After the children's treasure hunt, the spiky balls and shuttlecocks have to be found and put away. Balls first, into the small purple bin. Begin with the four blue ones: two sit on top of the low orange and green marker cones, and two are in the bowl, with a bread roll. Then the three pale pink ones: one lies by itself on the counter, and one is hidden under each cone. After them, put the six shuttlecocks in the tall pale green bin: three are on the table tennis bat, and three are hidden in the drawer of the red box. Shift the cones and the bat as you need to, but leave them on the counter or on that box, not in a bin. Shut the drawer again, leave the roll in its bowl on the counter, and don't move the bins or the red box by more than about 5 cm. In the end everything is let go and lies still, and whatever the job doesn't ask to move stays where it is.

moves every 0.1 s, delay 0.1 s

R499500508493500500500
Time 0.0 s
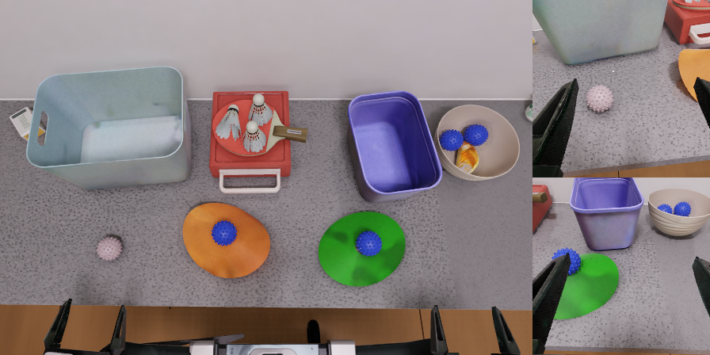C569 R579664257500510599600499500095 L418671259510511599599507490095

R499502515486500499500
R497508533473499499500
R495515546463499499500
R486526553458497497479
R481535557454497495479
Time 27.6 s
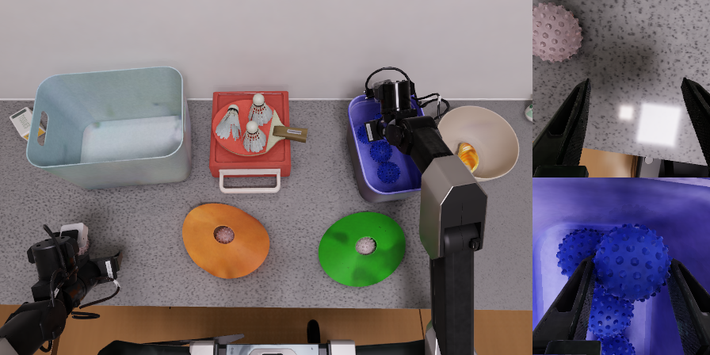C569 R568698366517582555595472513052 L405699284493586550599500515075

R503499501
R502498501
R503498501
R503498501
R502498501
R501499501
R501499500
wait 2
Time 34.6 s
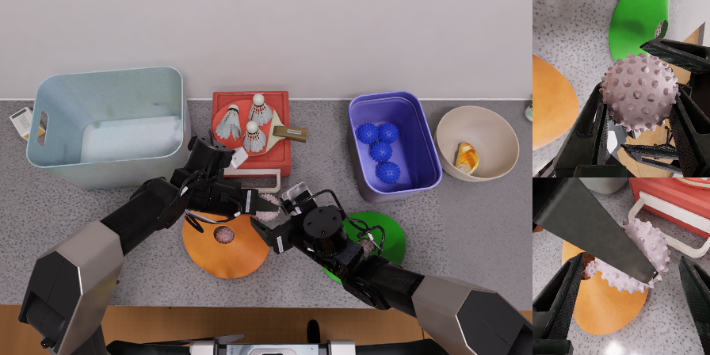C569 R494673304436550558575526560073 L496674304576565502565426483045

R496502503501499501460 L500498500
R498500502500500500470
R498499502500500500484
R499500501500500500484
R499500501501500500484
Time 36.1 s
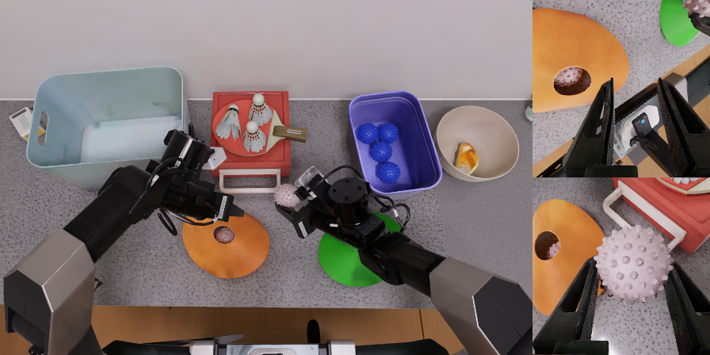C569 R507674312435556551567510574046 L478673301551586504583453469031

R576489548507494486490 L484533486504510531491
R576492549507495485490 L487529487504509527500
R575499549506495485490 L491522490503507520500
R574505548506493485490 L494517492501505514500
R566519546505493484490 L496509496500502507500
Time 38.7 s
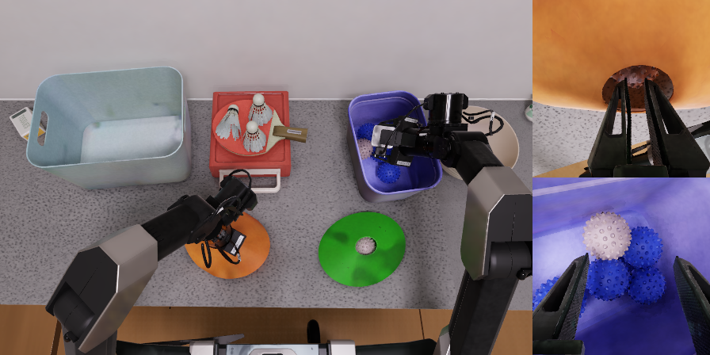C569 R561687350456577546515456589065 L471701295504600509588501453021

R524466479 L498502499499500500529
R518476483 L499501500500500500528
R510488491 L499501500500500500528
R505495496 L499501500499500500528
R502499498 L499501500499500500528
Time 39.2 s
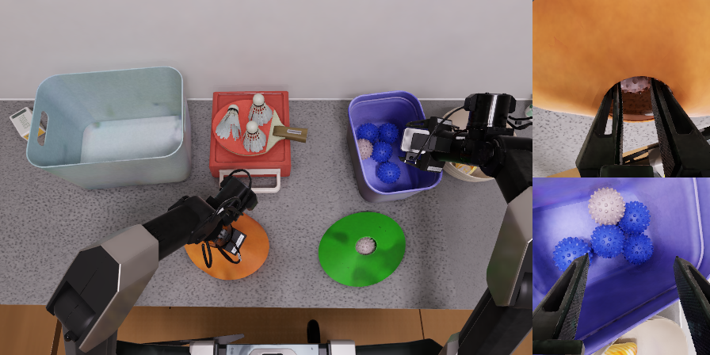C569 R569675342457576549515453587065 L471702295504599510588501452026

R502501499 L499501500500500500528
R502501499 L499501500500499501528
R502501499 L499501500500499500528
L500501499499500500528
L500501500500500500528
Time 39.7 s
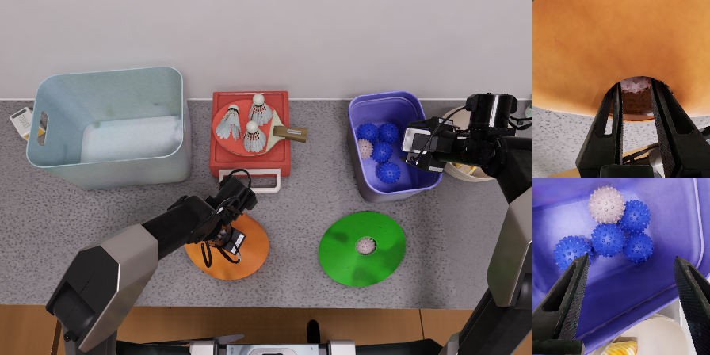C569 R570675342457576548516453587065 L471702295505599509588500452026

L499501500500500501528
R503499493499506503500 L500490500500500500528
R507496487499511505500 L500479499499500500528
R514489476501521508500 L500465501501500499528
R519482467502529511500 L502456504503500498528
R522479457503533512500 L490459502503500498528
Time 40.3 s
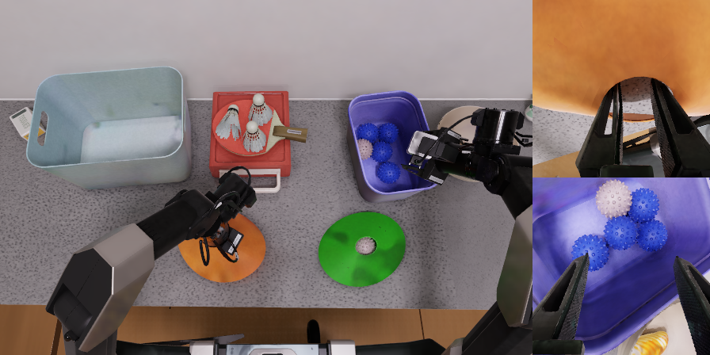C569 R573676335460574554539461583065 L469695294501600505588502452026

R523477455504534512500 L477468499503500497528
R524479452504535511509 L458482494503499498528
R524480452505535511509 L446491491502499498528
R523481452505535511505 L444499489502499499528
R523482452504535511500 L447503491502498499528
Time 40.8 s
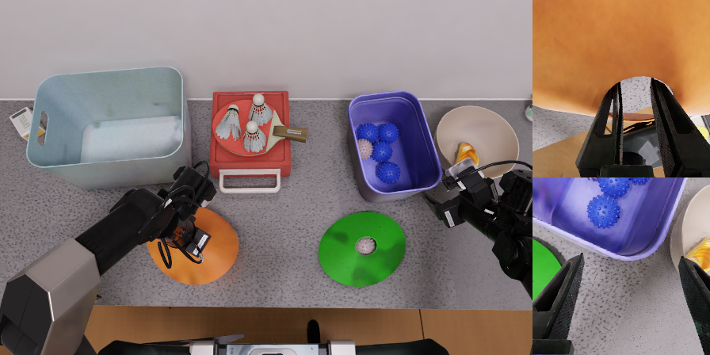C569 R584672314484569571588477542073 L452687291502600506587501451026

R522483453504533511500 L449510491502498499528
R522484455504532510500 L448515491502498499528
R519487460503529508500 L459522493502498499528
R516488467503524507500 L470527495502497499528
R510491477503516505500 L486523499502499499528
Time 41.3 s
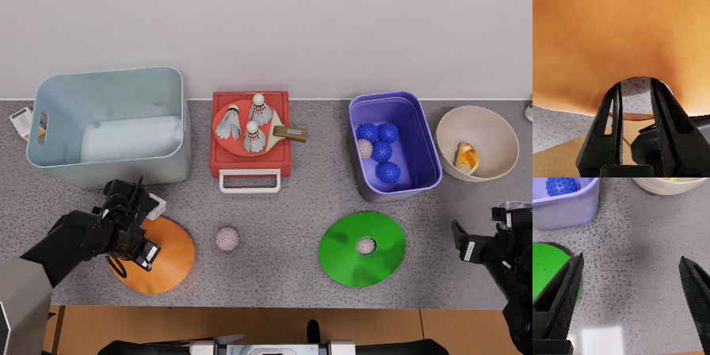C569 R595668293512567573599496487073 L429696287503600507588501452026

R509493483502512503500 L496518500501500500528
R505496491501506501500 L501509502502500500495
R502497497 L502502503502500500495
R500498500 L501500502
R500498500 L501498503
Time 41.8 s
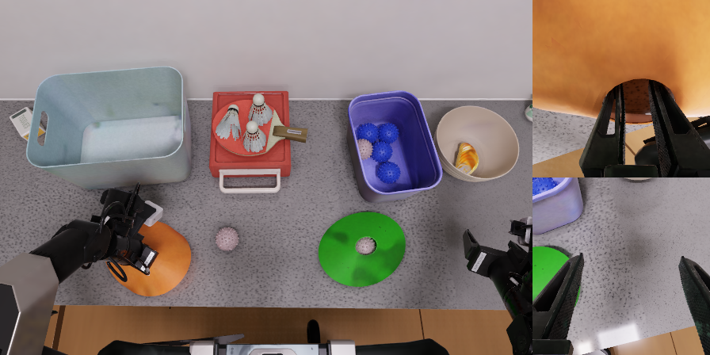C569 R597666288519567572597500474073 L426702286503600507588501453023

L501497503
L502497503
L501497503
L501498502
L500498501
L500499501
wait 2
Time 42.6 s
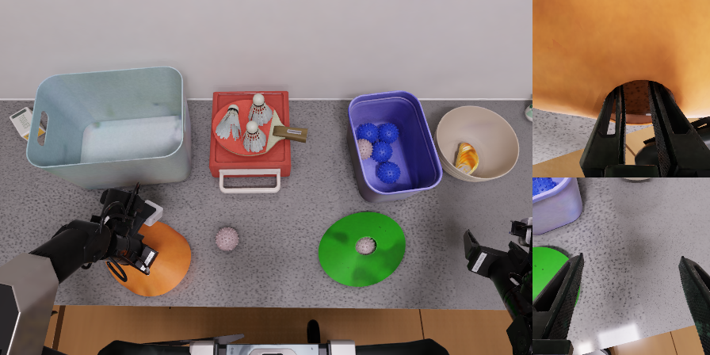C569 R597666287520567572596500473073 L427702287503600508588501453023

hold
R487504500500497500500 L500491500
R475507501499493500500 L500482500
R449513503497484499500 L498467501503498499500
R432517504496478498500 L495458501505496499500
R417521504494472499500 L482455501514488498500
R411523504494471499500 L471457501522480498500
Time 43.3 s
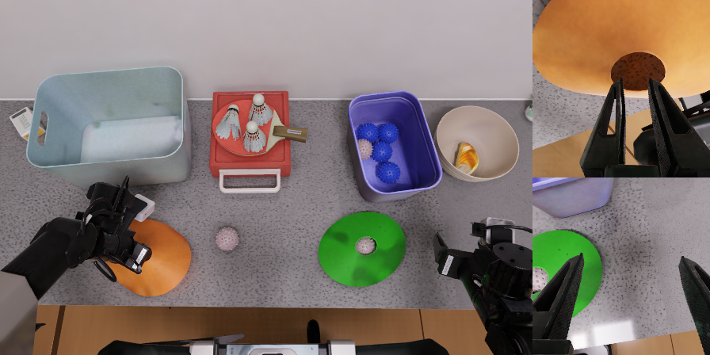C569 R582670288512569571599497486073 L425689287504599513590502457023

R407526503493470498500 L463462497527475497540
R404528501492469498500 L461468496528474497540
R406529500491470497500 L460474494527474497538
R413528501492473496500 L462476495526475498519
R416529501492475496500 L468481495522479498508
